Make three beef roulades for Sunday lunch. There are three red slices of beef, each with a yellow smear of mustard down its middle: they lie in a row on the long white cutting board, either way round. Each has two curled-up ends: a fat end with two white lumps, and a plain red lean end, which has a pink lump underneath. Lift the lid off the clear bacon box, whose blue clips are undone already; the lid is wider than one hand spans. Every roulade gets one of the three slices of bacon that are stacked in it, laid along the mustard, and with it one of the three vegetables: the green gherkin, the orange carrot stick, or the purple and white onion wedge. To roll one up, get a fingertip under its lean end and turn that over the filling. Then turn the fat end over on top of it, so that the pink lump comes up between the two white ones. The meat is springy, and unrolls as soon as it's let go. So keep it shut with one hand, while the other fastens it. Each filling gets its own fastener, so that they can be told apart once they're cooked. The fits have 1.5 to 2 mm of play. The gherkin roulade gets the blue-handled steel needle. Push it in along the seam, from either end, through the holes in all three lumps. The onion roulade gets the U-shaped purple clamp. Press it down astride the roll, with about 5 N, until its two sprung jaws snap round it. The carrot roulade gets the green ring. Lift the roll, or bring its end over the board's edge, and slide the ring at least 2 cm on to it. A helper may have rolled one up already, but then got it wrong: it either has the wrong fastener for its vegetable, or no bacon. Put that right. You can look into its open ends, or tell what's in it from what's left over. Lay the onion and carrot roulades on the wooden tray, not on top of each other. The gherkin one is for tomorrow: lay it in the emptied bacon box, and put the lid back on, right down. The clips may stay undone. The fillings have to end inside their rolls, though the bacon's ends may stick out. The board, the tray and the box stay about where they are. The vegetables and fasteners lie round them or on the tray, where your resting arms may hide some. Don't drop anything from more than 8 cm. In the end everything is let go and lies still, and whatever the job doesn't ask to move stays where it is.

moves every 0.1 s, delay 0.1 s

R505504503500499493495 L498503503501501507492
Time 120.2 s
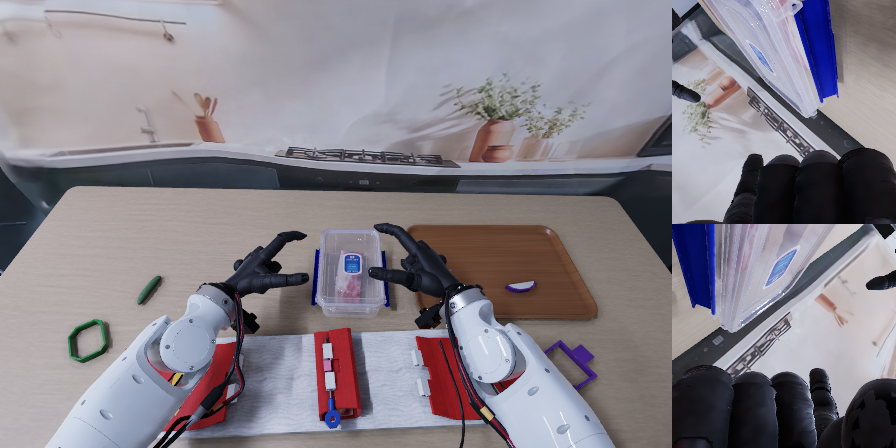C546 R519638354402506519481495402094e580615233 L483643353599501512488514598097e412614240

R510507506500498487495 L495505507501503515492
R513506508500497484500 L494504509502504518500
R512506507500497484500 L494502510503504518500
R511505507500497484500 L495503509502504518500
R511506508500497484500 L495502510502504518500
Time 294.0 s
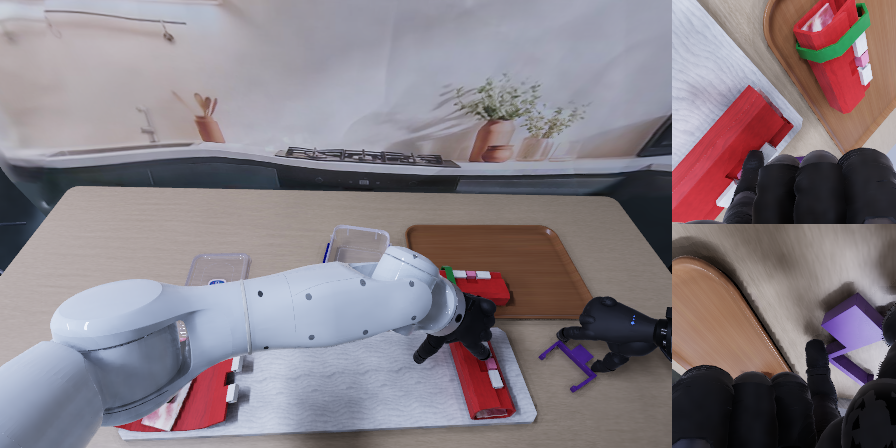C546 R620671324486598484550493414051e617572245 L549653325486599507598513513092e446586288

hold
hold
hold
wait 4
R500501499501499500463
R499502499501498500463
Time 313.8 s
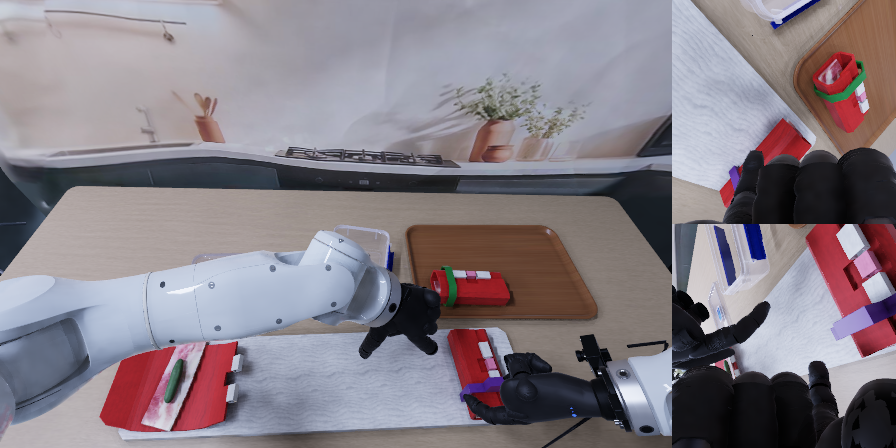C546 R564646303502591542600497503085e623549229 L523645324484598507598515513093e422583287

R496497530485499501500 L497493501
R495497530484499501500 L505494500
R495497529484500501500 L505494500
R495498529485500501500 L505494500
R495500529485500501500 L505494500
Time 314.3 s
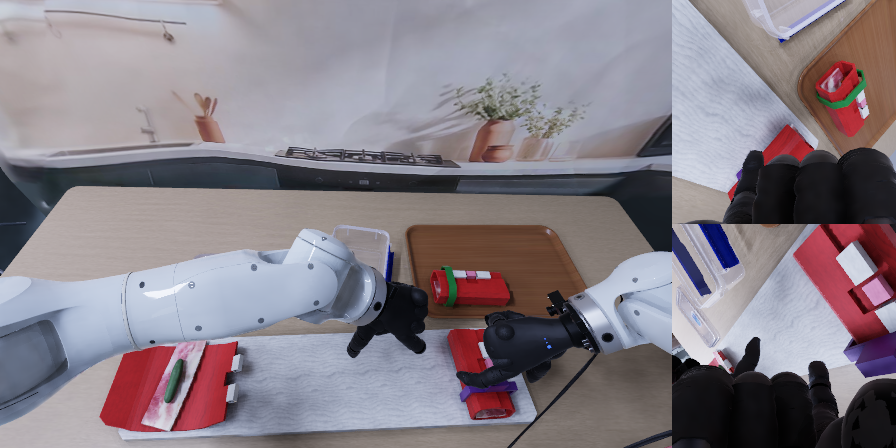C546 R563648314502600507600498505085e618567243 L520644324484598507598515514093e418582286

R495509525486500501500 L505494500
R496517520489500501500 L505495500
R497512512494500501500 L504496500
R498511507 L503498500
R500512503 L502498500
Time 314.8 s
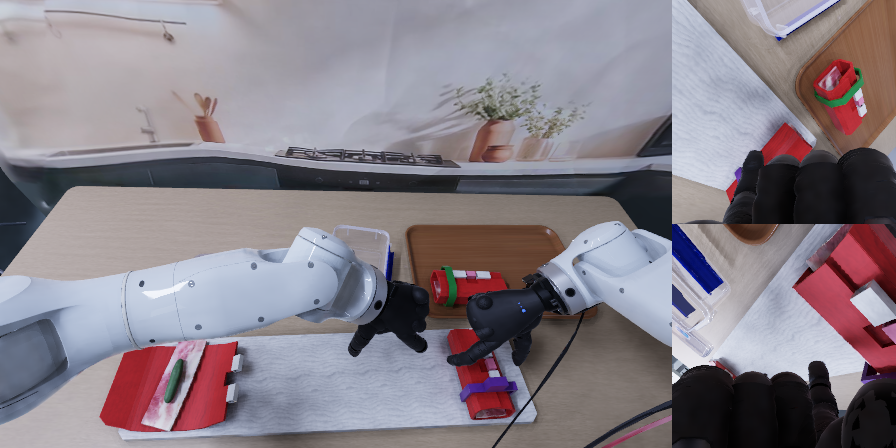C546 R562654322501600491600500505085e610577256 L520644324484599507598515513093e418582286

R500514501 L502498500
R499508500 L502498500
R499506501e499496505 L502498500
R499506501e499495506 L502498500
R501506502 L502498500
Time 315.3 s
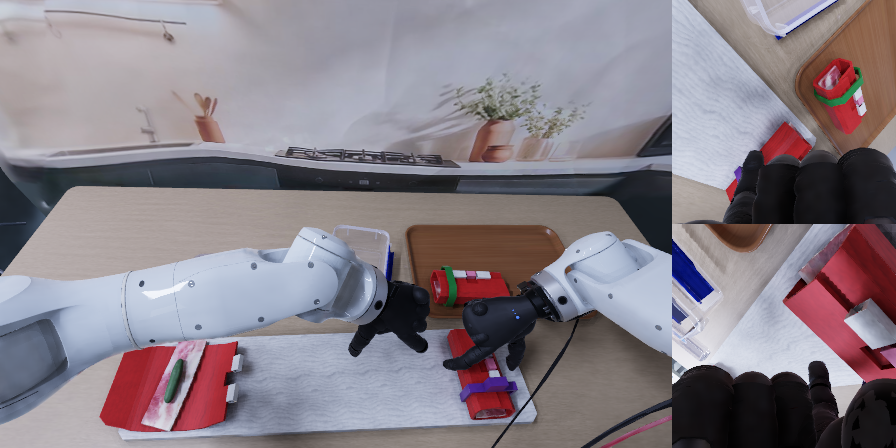C546 R562659321500600490600500505085e609578258 L521643324485599507598514513093e418582286

R500505502
R499505502
R500506502
R499505501
hold
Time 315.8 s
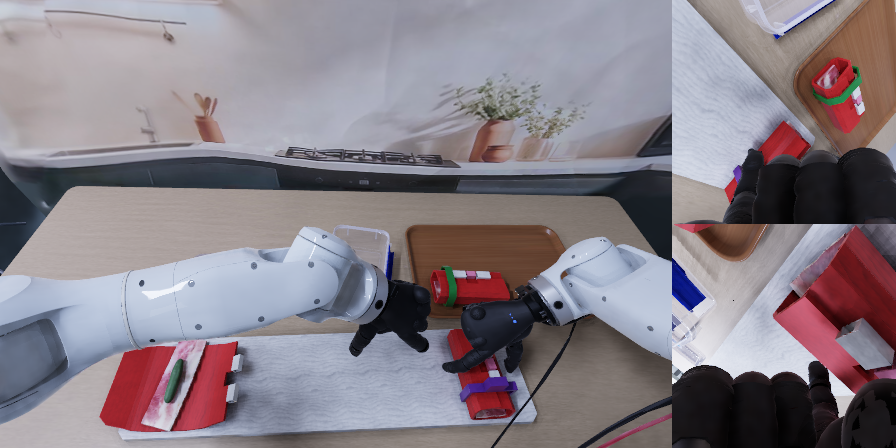C546 R562663322501600491600500505085e608578260 L521643324485599507598514513093e418582286

Re501495503
R500498501e501495503
R502498502
R502497503
R501497502
